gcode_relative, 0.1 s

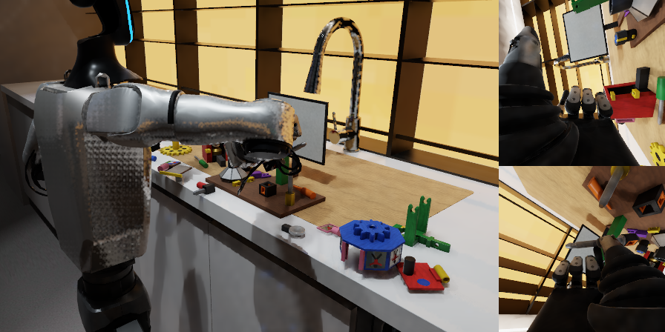R 374 -66 115, 60 17 -78, -62 -51 -59, 6, tips -3 -85 138, -2 -107 139, 3 -82 91, 19 -84 92, 32 -91 85. L 322 199 155, 56 -79 25, 79 60 14, 82, tips -13 51 139, -15 155 138, 6 89 85, 19 95 84, 32 100 78. Camera -221 -670 378, 60 73 -33, 77 -64 0

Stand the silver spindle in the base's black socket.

T1 G91 G1 X-1.5 Y2.8 Z-0.4 A-3.2 B-1.9 C1.8 S0.0
